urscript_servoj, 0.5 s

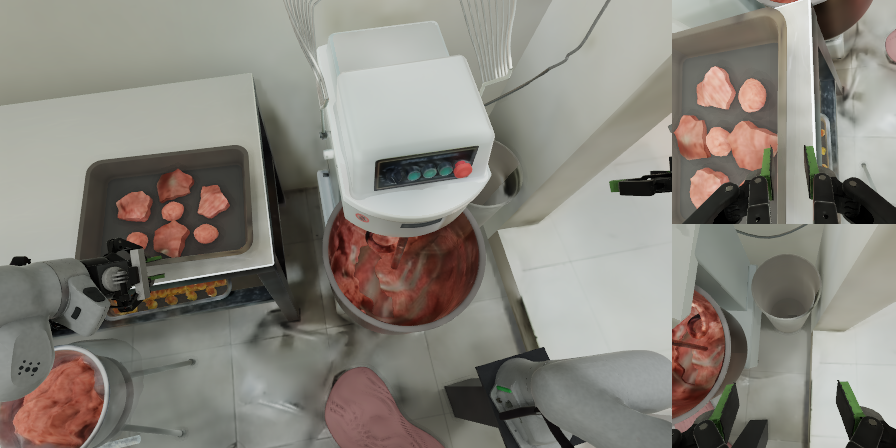R joints -7 -53 -28 -150 -9 128 -23, 351 -691 159, 51 1 -86, -2 -100 -2, 88. L joints -47 -39 30 -150 1 142 80, 433 299 109, 31 -44 -84, -93 7 -37, 30. Camera 126 2 866, 37 -10 -92, -26 -97 0
servoj([-0.1155, -0.9258, -0.4845, -2.6182, -0.1643, 2.2283, -0.4081]) # right
rq_move(0) # right
servoj([-0.8258, -0.6868, 0.5323, -2.6196, 0.0215, 2.4719, 1.4001]) # left
rq_move(166) # left

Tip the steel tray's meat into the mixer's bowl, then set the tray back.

servoj([-0.8774, -0.6515, 0.5693, -2.5884, 0.0040, 2.4865, 1.4514]) # left
rq_move(167) # left
